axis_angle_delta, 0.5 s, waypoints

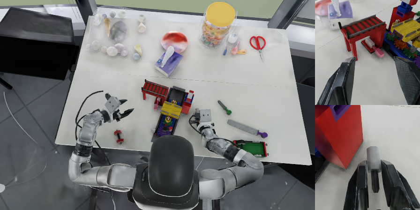R 332 -141 47, 84 18 -51, 20 -98 -1, 15. L 296 178 158, 63 -68 -38, -73 -68 0, 45. Camera -41 37 993, 39 2 -92, 9 -100 2

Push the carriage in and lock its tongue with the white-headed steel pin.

right position: 1.9 -0.4 10.5; rotation: -0.27 -0.84 0.47 25.8; gripper: 0.0
left position: 0.0 0.0 0.0; rotation: -0.93 -0.36 0.06 0.2; gripper: 4.6
